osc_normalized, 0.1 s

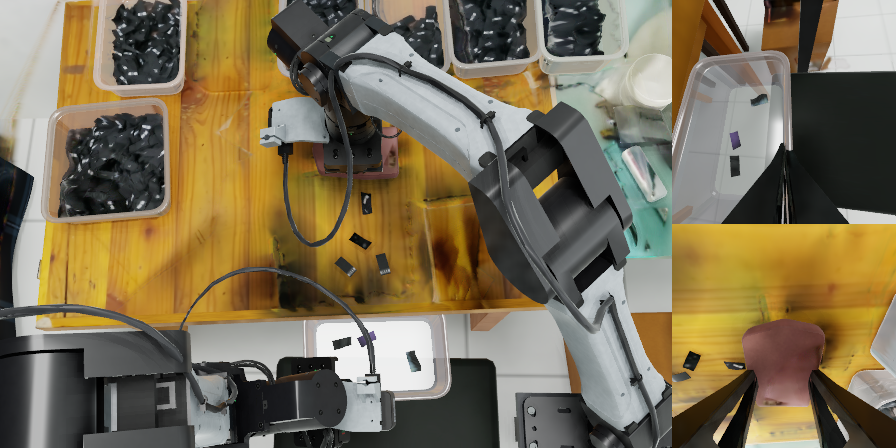R 334 31 38, 3 0 -100, 100 3 3, 54. L 36 25 -49, 11 -61 -79, -99 -6 -10, 2. Camera -1 2 849, 28 6 -96, 2 -100 -6

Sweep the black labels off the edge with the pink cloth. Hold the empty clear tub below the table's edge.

[0.011, 0.002, -0.041, -0.005, 0.003, 0.000, 0.38, -0.001, -0.003, 0.000, -0.008, -0.001, 0.001, 1.00]
